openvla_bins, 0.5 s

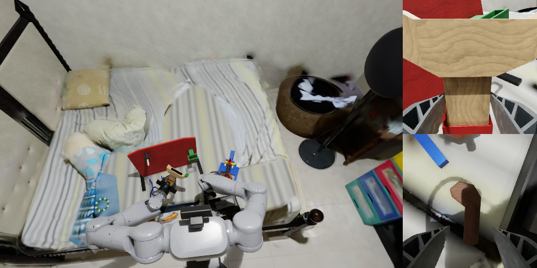R 64 406 1461, 12 48 87, 53 71 -46, 46. L -196 296 1371, 30 -50 81, 88 48 -3, 44. Camera 1524, -2 -55 -84

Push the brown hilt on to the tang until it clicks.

125 134 134 125 131 134 144 128 128 128 128 128 128 0
